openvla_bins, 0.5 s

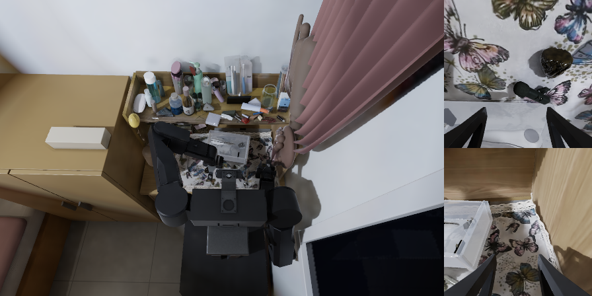R 240 84 1264, 11 -66 75, 99 10 -5, 43. L -46 90 1355, 6 21 98, -99 -14 9, 64. Camera 1303, 1 -46 -89

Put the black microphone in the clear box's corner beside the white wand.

128 128 128 128 128 128 113 119 123 129 115 119 128 165
